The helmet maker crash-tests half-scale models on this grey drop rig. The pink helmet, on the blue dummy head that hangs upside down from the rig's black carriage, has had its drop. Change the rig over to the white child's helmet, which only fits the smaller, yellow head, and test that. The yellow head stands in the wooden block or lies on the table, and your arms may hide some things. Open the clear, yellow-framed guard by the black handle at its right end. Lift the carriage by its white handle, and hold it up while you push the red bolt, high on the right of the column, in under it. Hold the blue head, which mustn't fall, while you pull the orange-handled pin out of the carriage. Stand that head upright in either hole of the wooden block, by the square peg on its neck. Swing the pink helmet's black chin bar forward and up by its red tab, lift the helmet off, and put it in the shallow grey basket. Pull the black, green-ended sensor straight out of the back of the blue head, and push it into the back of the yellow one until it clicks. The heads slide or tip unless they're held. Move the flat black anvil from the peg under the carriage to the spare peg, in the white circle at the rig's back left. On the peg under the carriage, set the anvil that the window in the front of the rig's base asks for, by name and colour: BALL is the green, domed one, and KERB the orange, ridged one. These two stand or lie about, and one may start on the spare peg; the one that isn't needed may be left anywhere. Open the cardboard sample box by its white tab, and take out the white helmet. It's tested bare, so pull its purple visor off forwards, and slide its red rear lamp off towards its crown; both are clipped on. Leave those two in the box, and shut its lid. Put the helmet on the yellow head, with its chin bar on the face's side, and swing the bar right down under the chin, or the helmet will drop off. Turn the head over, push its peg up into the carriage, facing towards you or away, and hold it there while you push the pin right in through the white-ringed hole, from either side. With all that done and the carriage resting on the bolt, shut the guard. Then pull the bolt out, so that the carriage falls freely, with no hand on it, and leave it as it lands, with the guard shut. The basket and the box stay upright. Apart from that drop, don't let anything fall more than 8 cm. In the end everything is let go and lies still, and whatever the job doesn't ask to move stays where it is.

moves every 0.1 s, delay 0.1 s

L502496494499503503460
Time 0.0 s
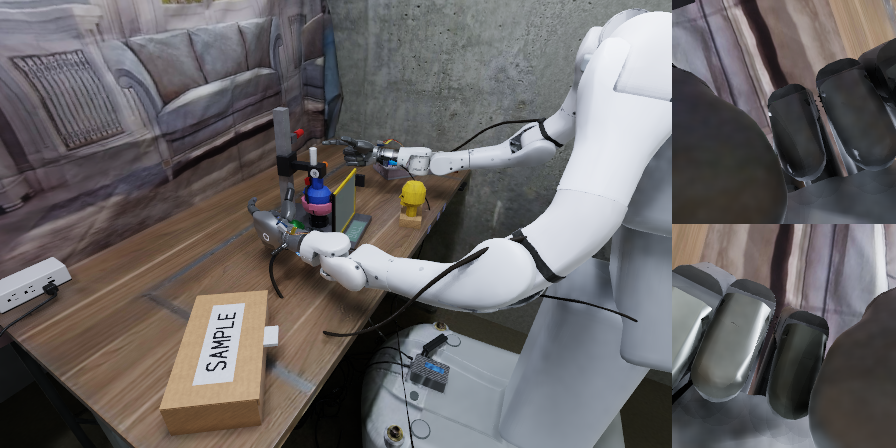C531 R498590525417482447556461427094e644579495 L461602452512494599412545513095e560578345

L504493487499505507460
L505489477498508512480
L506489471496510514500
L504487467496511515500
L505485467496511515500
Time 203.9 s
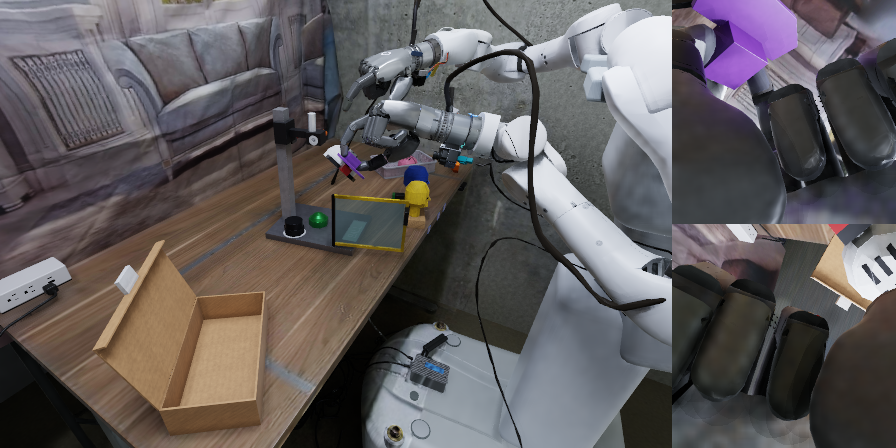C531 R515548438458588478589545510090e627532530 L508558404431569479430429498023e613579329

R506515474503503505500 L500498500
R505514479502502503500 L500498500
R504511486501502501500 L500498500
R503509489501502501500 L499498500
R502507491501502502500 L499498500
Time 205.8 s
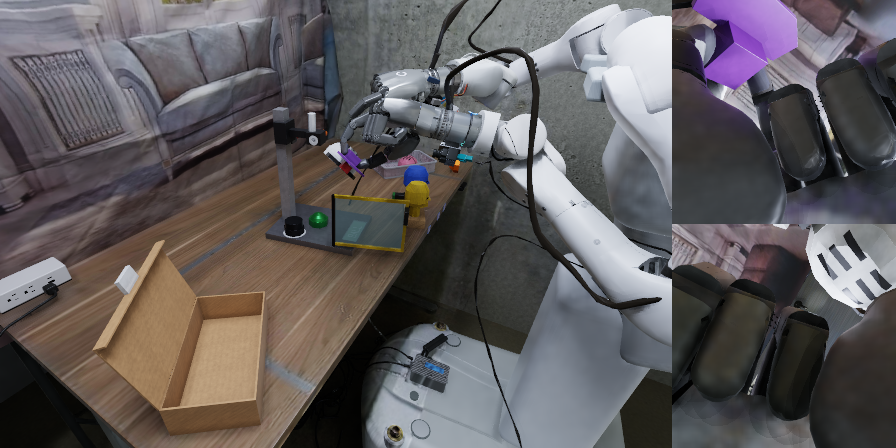C531 R516554425446583488583555507090e615543520 L508558404431569479430429498023e613580330

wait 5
R496502499500503503500
R493503498500506507500
R490511494500509509500
R487516493500511510500
R486523493500507506500
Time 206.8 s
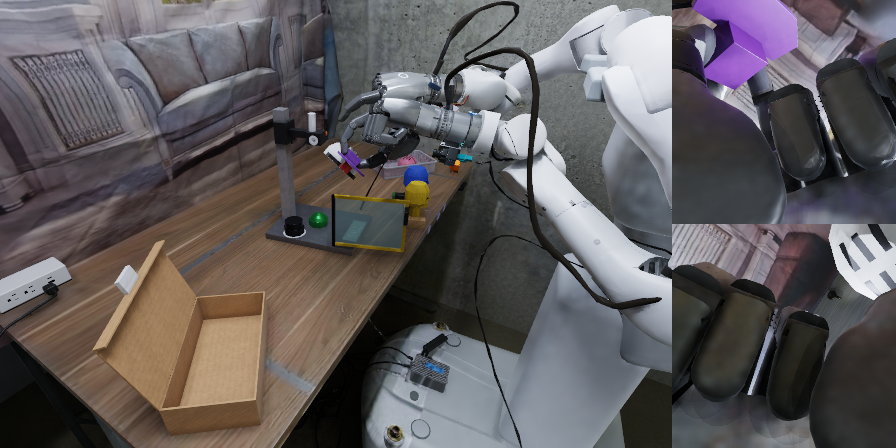C531 R511553424432573496574568496090e612549515 L508558404431569479430429498023e613580330

R487524496500504502500
R487516500500503501500
R491509499e503513490
R492508501e505512493
R493506501
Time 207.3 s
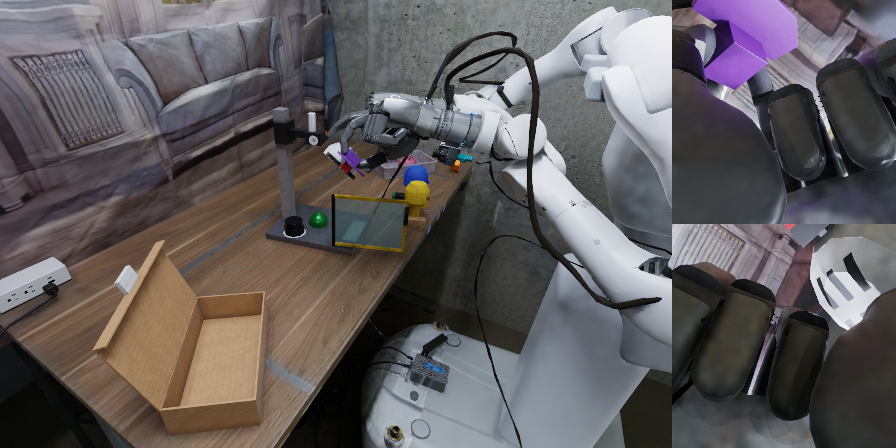C531 R507561423431572498572569494090e610557508 L508558404431569479430429498023e613580330

R493505502
R493505500
R493504500
R494504500
R496502500
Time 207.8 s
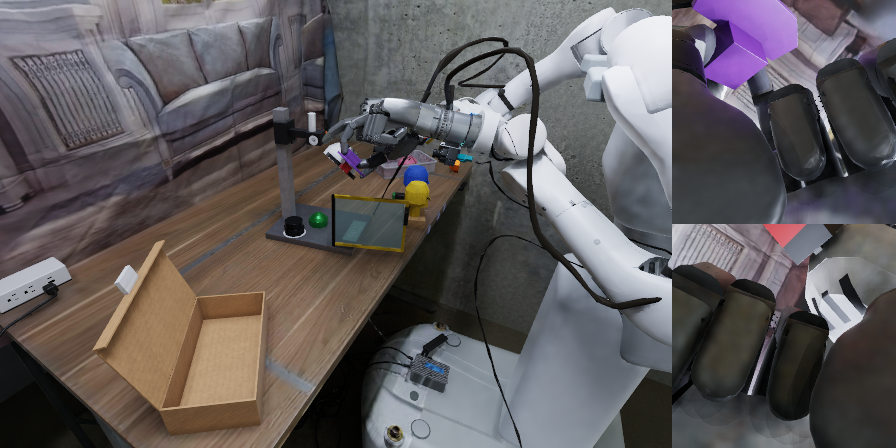C531 R504564423431572498572569493090e611558507 L508558404431569479430429498023e613580330

R498500500
hold
hold
hold
hold
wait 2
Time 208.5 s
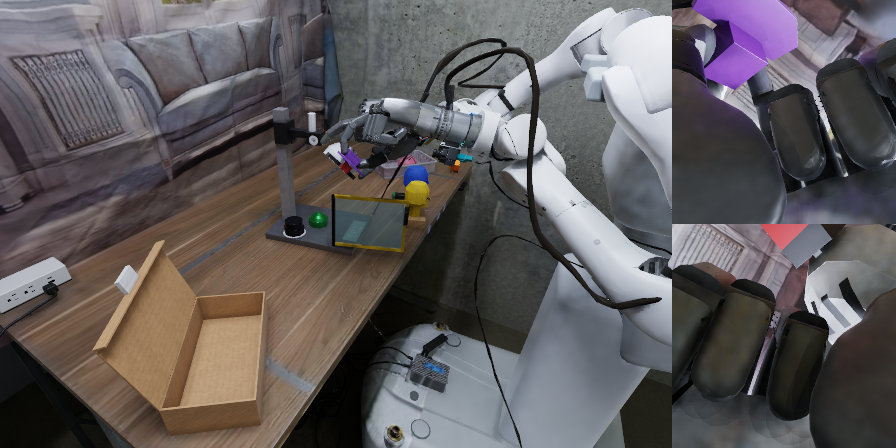C531 R504564423431572498572569494090e611559506 L508558404431569479430429498023e613580330

hold
R499500500500501501460
R499500500500501501460
R501502500500500500460
R501502501500500499460
R501502501500500499460
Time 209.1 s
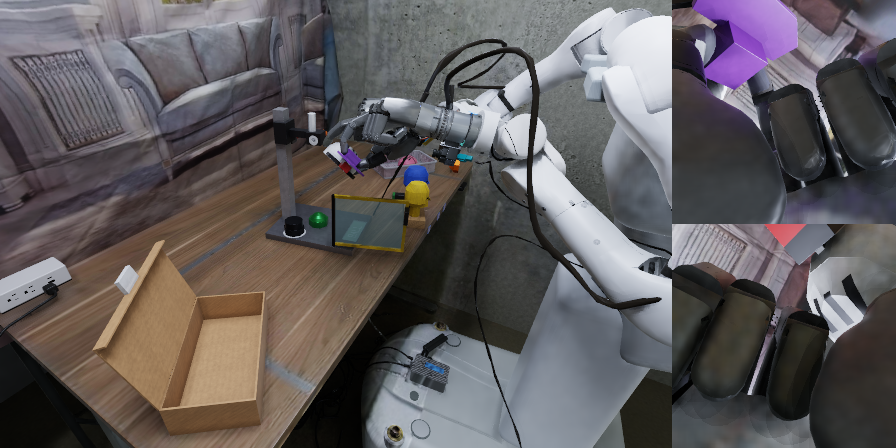C531 R503563423430571499571570493069e610559506 L507558404430569479430429498023e613580330

R501502501
R501502501
R501502500
R501502500
hold
hold
hold
L500500500500500499507
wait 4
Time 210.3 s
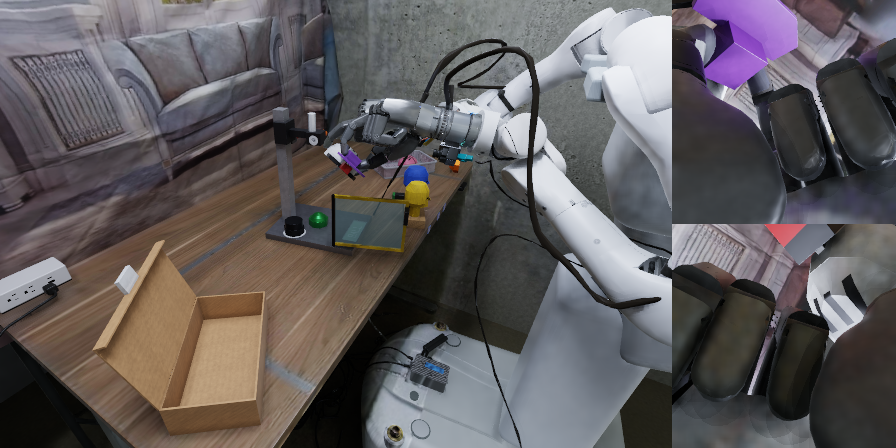C531 R503564423430572499572569493069e611559506 L508558404431569479429429499023e613580330

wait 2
L500499497
L501498495
L501497491
L501497488
R499500502 L501496485
R498500504 L501495484
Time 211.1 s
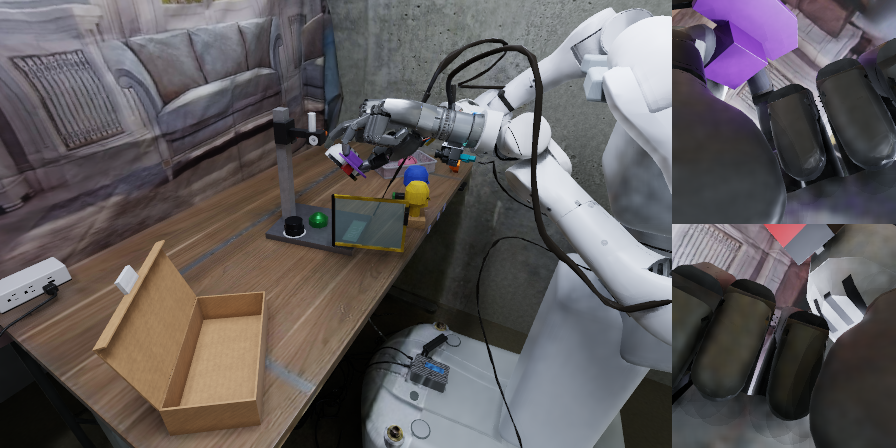C531 R504563421430572497572569494069e611559506 L509558402432570480428430500023e613578327

R497501506 L500495485
R497501506 L500496488
R499499502 L501500491
R499497500 L502502492
R499497500 L502502493
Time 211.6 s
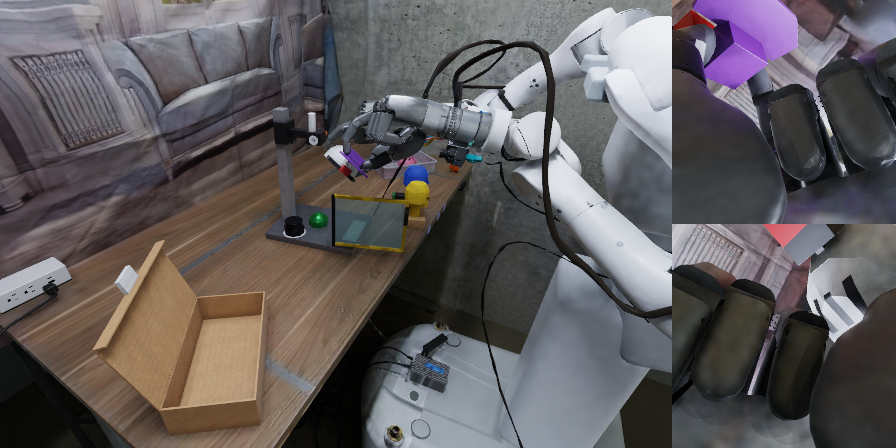C531 R504565423431572499572569493069e611559506 L509555396431569479430429498023e615575323

R499496500 L501503496
R499496500 L501504498
R499496500 L501504499
R499496500 L500504500
R499496500 L500504500
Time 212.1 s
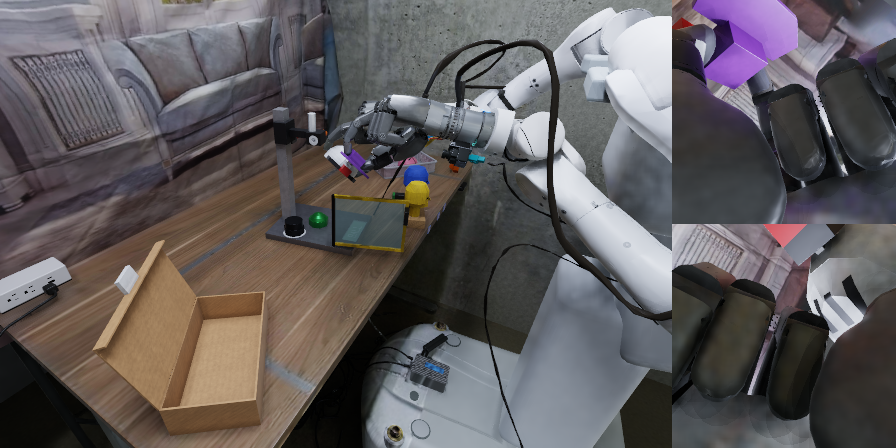C531 R504565423431572499572569493069e611559506 L509555395431569479430429498023e615574321

R499496500 L500503500
R499496500 L501503500
R500497500 L501504501
R500498499 L501504501
L501504501
L501505501
L501505501
L501505501
L501505501
L501505501
L500504500
L500502500
